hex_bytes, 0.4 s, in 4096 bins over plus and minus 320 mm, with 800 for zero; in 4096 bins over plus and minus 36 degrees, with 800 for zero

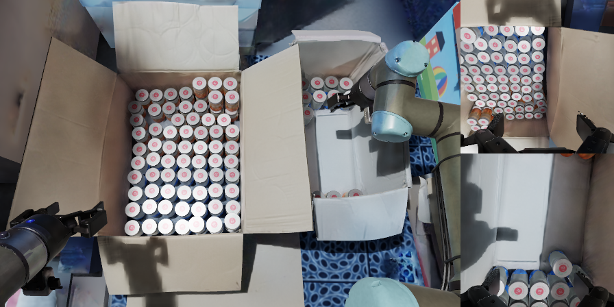R 342 852 381, -5 99 10, -100 -4 -8, 88. L -309 632 68, 1 88 48, -100 1 1, 88. Camera 1073, 0 96 27, 100 1 0

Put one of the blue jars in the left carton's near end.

73193AA1785F8B57AA000800800800800800800000
